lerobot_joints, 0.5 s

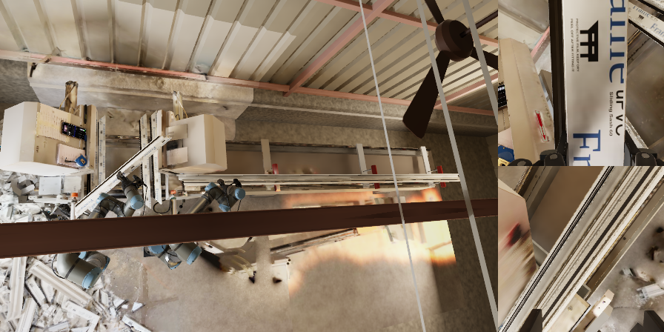R joints -135 -99 -82 -82 110 11, 384 -701 456, 32 12 -94, -77 -54 -34, 87. L joints -123 -83 -106 -47 128 20, 466 -15 519, 71 25 -66, -38 -64 -66, 46. Camera -2 -2 2652, 22 -39 -90, -9 -92 38
{"right_j1.pos": -135.1, "right_j2.pos": -98.9, "right_j3.pos": -81.7, "right_j4.pos": -82.2, "right_j5.pos": 109.5, "right_j6.pos": 11.3, "right_grip.pos": 99, "left_j1.pos": -123.0, "left_j2.pos": -82.8, "left_j3.pos": -106.4, "left_j4.pos": -47.3, "left_j5.pos": 128.3, "left_j6.pos": 19.9, "left_grip.pos": 52}

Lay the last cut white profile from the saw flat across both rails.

{"right_j1.pos": -135.1, "right_j2.pos": -98.9, "right_j3.pos": -81.7, "right_j4.pos": -82.2, "right_j5.pos": 109.5, "right_j6.pos": 11.3, "right_grip.pos": 99, "left_j1.pos": -121.3, "left_j2.pos": -87.2, "left_j3.pos": -100.2, "left_j4.pos": -57.2, "left_j5.pos": 124.8, "left_j6.pos": 10.9, "left_grip.pos": 5}
